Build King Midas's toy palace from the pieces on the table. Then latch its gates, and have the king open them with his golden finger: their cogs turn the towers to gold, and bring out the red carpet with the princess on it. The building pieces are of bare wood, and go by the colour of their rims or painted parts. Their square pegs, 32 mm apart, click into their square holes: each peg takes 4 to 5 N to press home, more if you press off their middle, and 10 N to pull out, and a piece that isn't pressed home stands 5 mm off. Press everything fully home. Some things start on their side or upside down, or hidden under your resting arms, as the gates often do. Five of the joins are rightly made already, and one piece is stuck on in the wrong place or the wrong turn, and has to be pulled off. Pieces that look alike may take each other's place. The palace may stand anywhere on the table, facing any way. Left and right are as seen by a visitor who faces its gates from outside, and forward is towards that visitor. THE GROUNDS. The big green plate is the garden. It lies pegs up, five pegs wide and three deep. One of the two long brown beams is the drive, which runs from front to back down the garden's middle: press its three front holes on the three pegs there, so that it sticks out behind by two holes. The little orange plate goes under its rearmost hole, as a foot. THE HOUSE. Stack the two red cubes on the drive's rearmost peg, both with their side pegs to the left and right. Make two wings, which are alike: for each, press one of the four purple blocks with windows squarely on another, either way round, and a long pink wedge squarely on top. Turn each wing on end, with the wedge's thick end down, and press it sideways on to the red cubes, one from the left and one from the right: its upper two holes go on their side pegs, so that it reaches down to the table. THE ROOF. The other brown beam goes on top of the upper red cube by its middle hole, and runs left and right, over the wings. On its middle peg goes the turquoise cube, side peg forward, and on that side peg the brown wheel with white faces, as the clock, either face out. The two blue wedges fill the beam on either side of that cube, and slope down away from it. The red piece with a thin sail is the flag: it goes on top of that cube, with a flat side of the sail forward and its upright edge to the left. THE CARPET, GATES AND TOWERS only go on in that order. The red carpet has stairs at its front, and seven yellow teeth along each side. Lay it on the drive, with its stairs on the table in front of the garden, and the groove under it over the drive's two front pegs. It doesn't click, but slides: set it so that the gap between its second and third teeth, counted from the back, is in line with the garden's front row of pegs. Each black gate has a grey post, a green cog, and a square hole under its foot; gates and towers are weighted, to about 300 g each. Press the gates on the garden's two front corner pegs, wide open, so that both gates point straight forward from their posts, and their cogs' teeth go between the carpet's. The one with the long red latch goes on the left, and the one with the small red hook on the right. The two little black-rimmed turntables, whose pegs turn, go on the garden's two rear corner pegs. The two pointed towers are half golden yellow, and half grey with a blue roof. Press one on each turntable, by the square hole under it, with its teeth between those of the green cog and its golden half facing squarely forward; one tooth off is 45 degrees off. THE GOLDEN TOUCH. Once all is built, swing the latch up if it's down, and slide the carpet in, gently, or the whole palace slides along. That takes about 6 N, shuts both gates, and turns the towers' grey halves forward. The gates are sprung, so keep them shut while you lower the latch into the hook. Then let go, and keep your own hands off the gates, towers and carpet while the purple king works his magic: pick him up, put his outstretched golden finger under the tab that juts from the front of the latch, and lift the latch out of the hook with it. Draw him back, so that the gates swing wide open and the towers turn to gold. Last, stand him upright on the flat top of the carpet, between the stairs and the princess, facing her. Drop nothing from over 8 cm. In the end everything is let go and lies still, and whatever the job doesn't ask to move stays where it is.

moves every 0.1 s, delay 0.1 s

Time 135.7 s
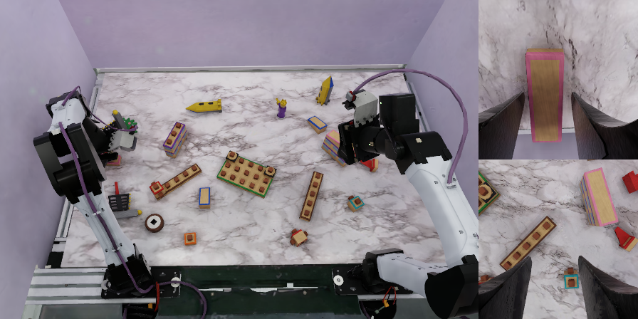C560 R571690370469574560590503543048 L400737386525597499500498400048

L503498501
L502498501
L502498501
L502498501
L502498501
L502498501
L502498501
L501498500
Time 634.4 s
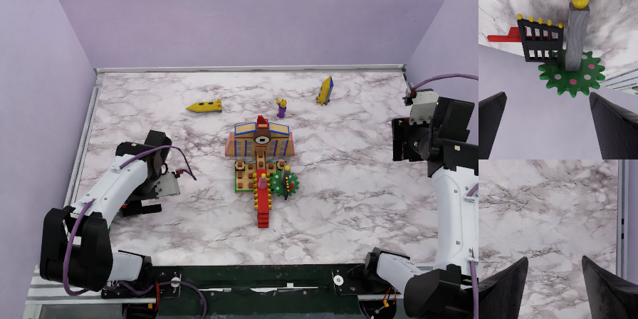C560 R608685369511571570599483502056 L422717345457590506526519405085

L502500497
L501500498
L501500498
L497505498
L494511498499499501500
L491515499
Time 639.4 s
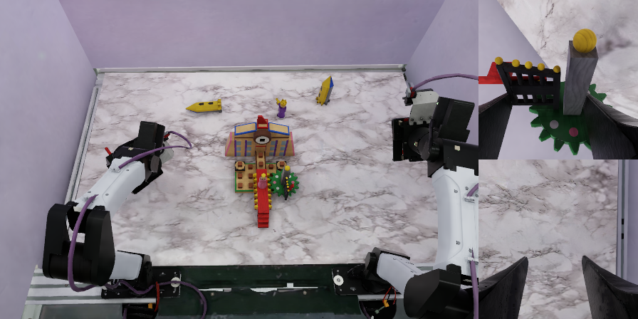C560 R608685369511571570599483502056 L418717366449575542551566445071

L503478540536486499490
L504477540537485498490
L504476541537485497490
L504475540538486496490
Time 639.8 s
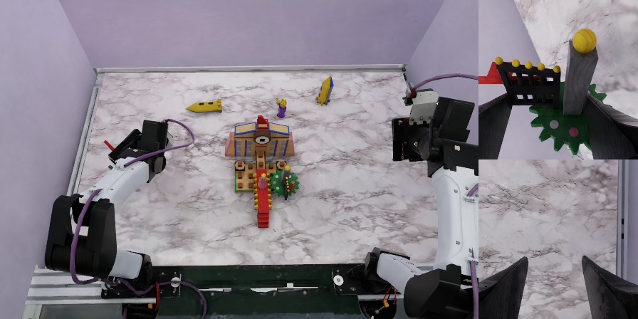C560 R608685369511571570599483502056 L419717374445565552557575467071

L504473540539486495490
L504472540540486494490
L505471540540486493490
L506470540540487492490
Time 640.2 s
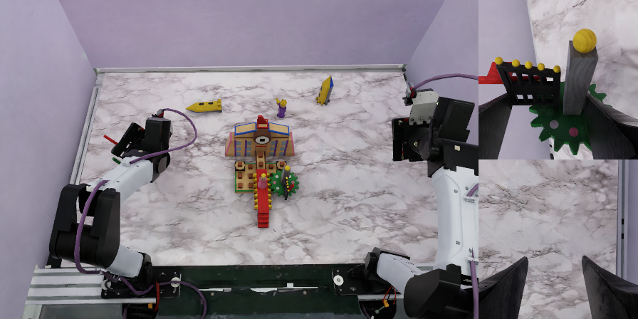C560 R608685369511571570599483502056 L420717382442554560563577491071

L506469539541487491490
L506468539541487491490
L506468538542487490490
L507467537542488489490
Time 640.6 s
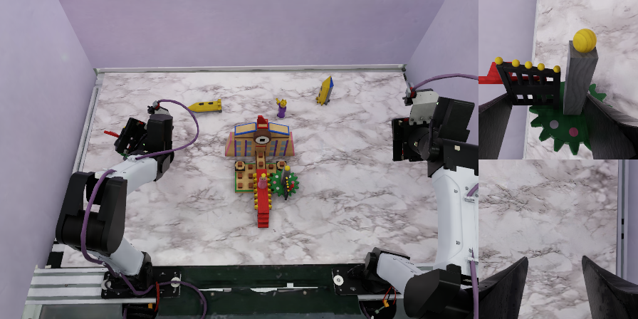C560 R608685369511571570599483502056 L421716390438543566567573515071

L507465537542488488490
L508463536543489487490
L508462536543489487490
L508460538544490486490
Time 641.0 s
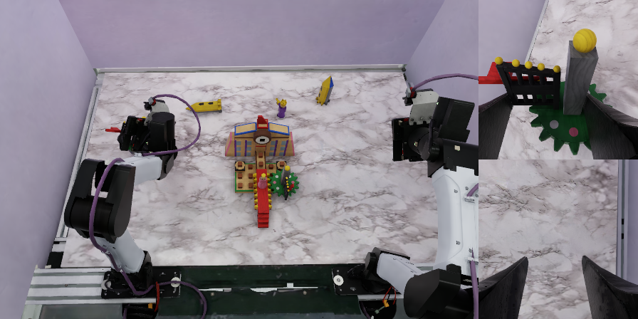C560 R608685369511571570599483502056 L422717397435532569569562537071

L509458539545490485490
L509455540546490484490
L510454541548491484490
L510455541548491483490
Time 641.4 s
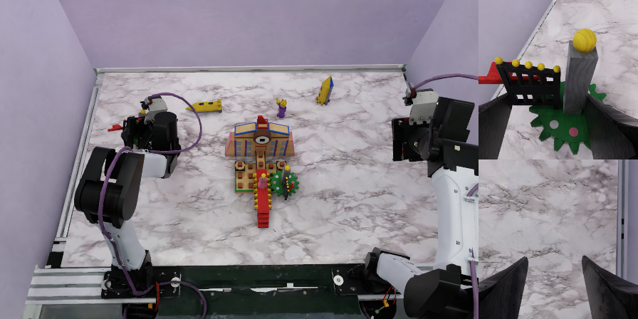C560 R608685369511571570599483502056 L422718404432522570570546555071

L510466537546493484490
L510474532542494485490
L510475527538496487490
L509475521532497489490
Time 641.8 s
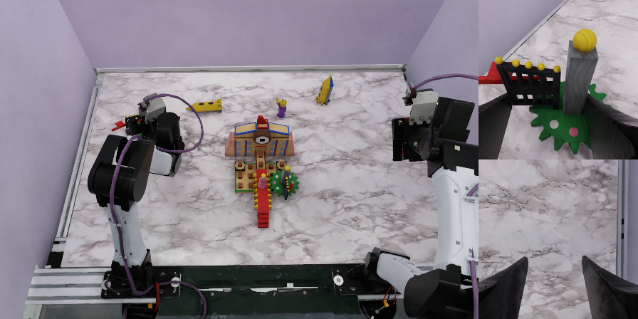C560 R608685369511571570599483502056 L423721410428512569569526567071

L509470519529498491490
L509468518527499492490
L509471517524500493490
L509470516521500494490
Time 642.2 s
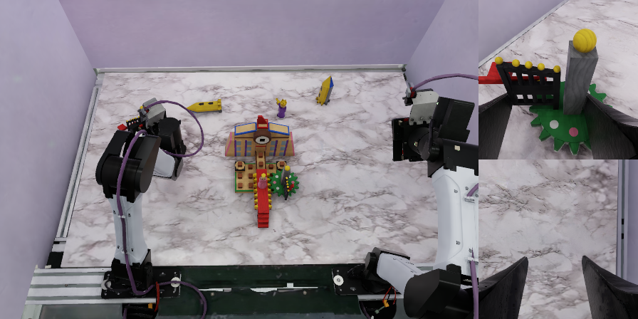C560 R608685369511571570599483502056 L422724411427508568568518571071

L509473515519500494490
L509475515518501495490
L509478514518501495490
L510479514517501495490
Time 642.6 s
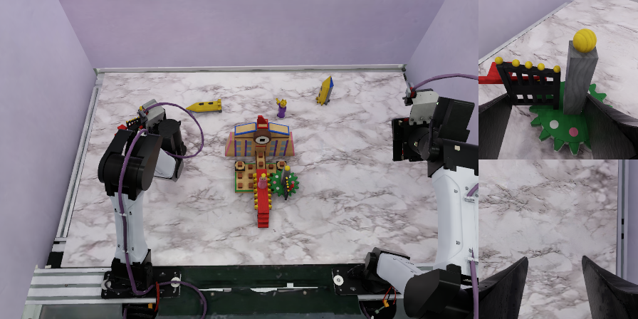C560 R608685369511571570599483502056 L422724412426506567567514573071

L510479513515502495490
L510478513514502496490
L510478513513502496490
L510478513513502496490
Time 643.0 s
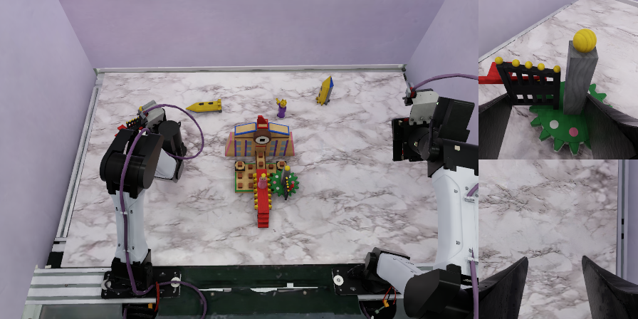C560 R608685369511571570599483502056 L422725412426505567567512573071

L510478513513502496490
L510478513513502496490
L510478513513502496490
L510478513513502496490
L510478513513502496490
L509478512512502496490
L506479510511502497490
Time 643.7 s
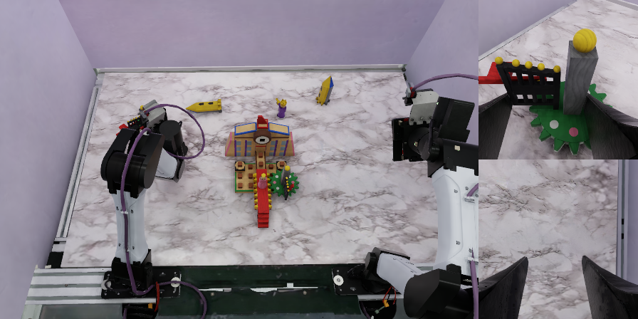C560 R608685369511571570599483502056 L424724413426504568568510573071

L503484506509501497490
L501487504507501498490
L501488504506500498490
L500488504506500499490
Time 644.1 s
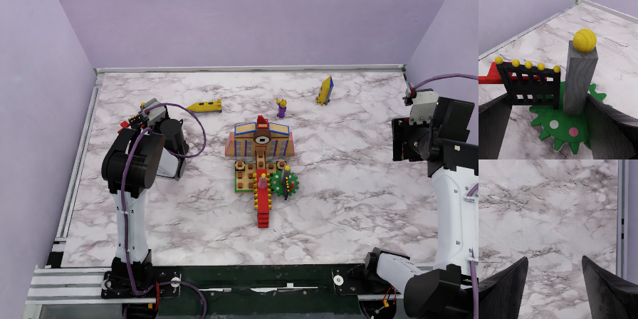C560 R608685369511571570599483502056 L425722414427502568568506573071

L500488503505500499490
L501489503505501499490
L501489503505501499490
L501489503505501499490
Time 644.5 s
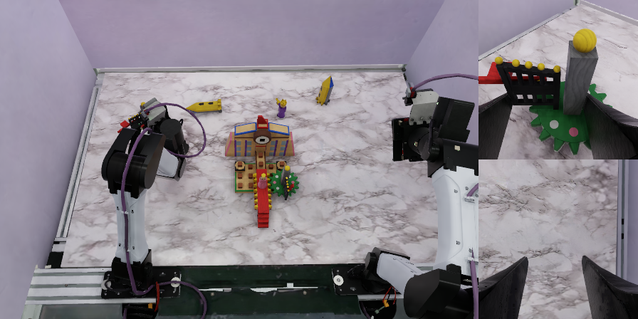C560 R608685369511571570599483502056 L425722414427502568568505573071

L500489503505500499490
L500490503505500499490
L500490503505500499490
L501490503505501499490
L500490503504501499490
L500490503504501499490
L500495503504501499490
L500500503504501499490
L500503503504501499490
L500505503504501499490
L500502503504501499490
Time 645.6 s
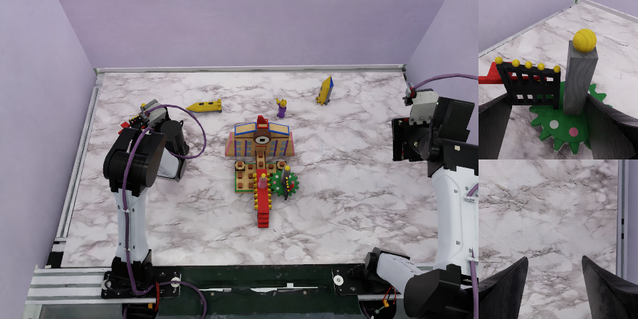C560 R608685369511571570599483502056 L425724414427502568568505573071

L500498504505501499490
L500498504504501499490
L500499504504501499490
L500501503
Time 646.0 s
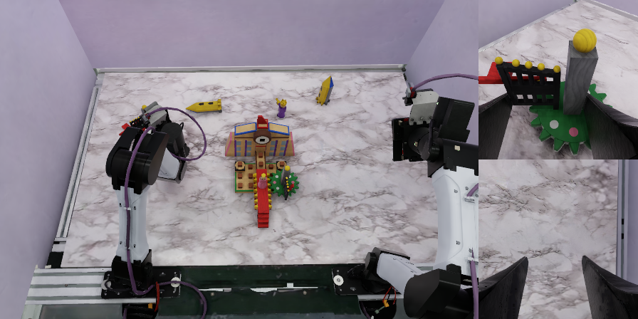C560 R608685369511571570599483502056 L425725414427501568568504573071

L499502502
L499504502
L499504502
L500503502
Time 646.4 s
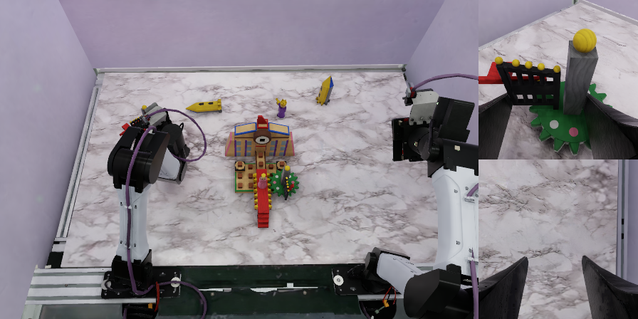C560 R608685369511571570599483502056 L425726415427499568568501573071

L500503501
L500503501
L500503501
L500503501
L499503501
L499503501
L499503501
L501503501
L501503501
L501503501
L500503501
L501503501
L501503501
L501503501
L501503501
L501503501
L501503501
L501503501
L501503501
L501503501
L501503501
L501503501
L502503501
L502503501498501501516
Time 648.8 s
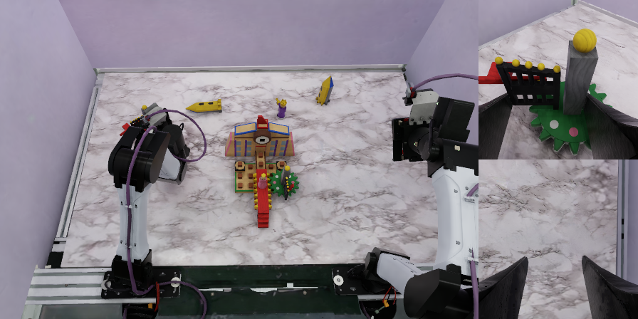C560 R608685369511571570599483502056 L425726415427499568568500573071

L501503500498501501516
L500503500498501501515
L499502499
L499502498
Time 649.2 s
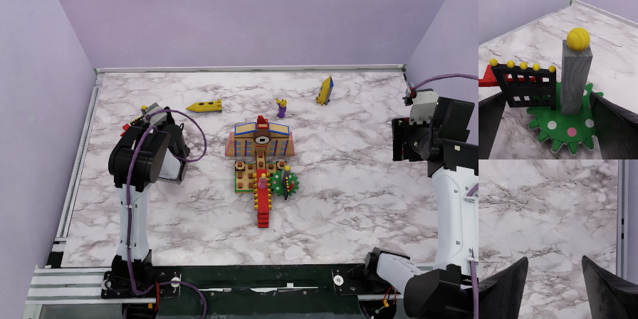C560 R608685369511571570599483502056 L425726416428499569569500572085

L499502498
L499502497
L503498494
L507494491
L511489487
L513484482498498501500
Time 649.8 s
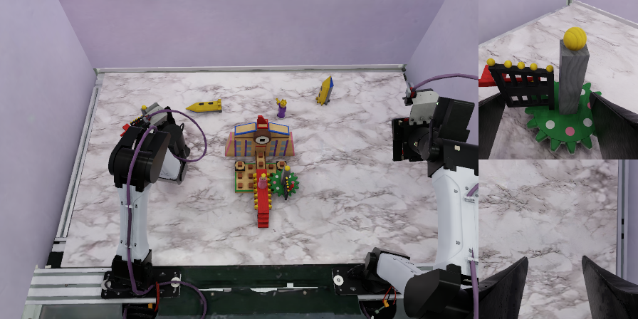C560 R608685369511571570599483502056 L426726416429499570570500571085

L518473475496498502500
L520464471496498502500
L516462475490501506468
L509466481484504510468
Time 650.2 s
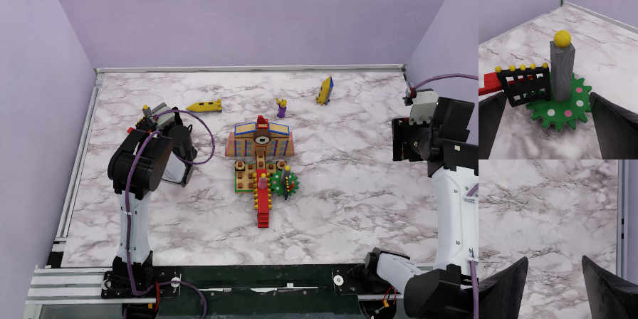C560 R608685369511571570599483502056 L434719412431499573573500569081

L498479488476506513477
L493491492472508515500
L492499496469510516500
L490502499469512515500
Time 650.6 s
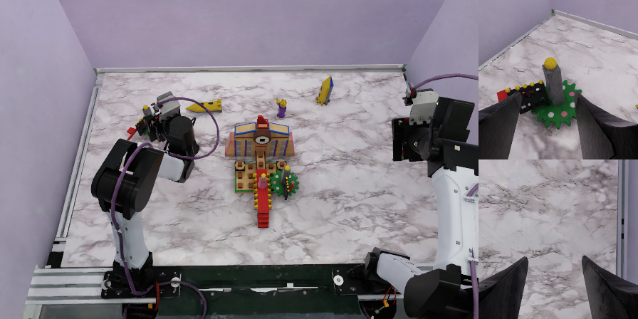C560 R608685369511571570599483502056 L438709411437503578578513562054

L491501502470513514500
L492498503472514513500
L493497503472515511500
L493499502472515511500
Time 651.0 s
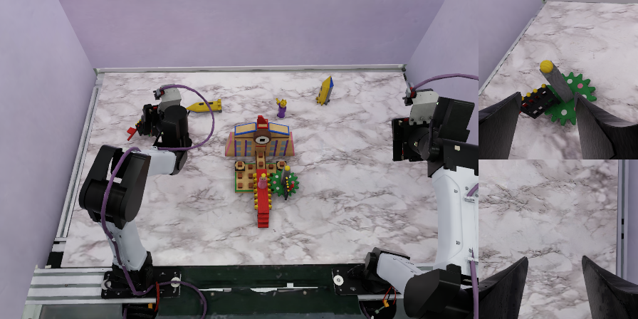C560 R608685369511571570599483502056 L436709413447517583582535545054

L493499501472515509500
L493500499473516508500
L493500497473516507500
L492500496474516506500
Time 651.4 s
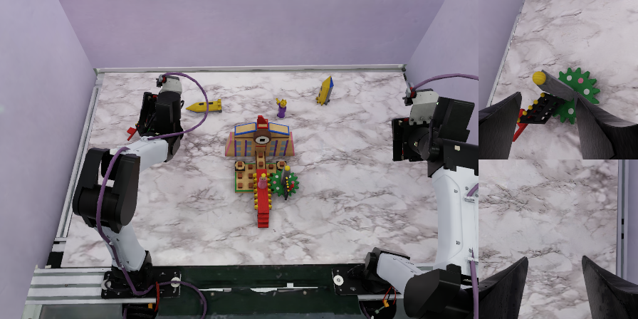C560 R608685369511571570599483502056 L436709416459533585585548523054

L492498496474517505500
L493496496475517503500
L493496496474518502500
L494499495474518501500
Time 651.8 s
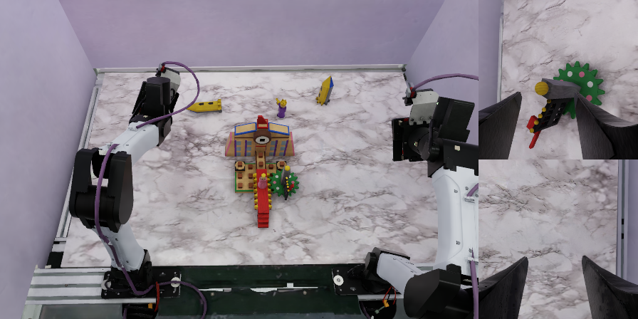C560 R608685369511571570599483502056 L435708419471550582586551499054

L494505493473519499500
L495512491471519498500
L495513489470519496500
L496509489471519494500
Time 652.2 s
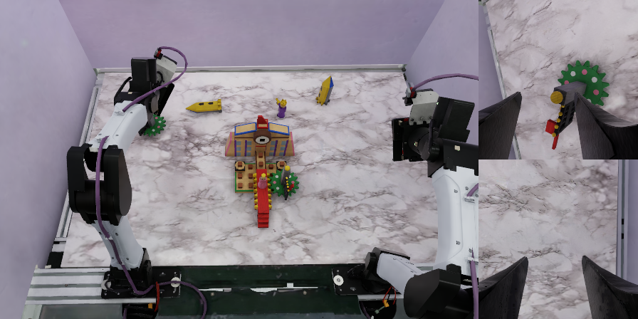C560 R608685369511571570599483502056 L433704423486565575585546476054

L497505489473519492500
L498503487475519491500
L499505484476518490500
L500506482477517489500
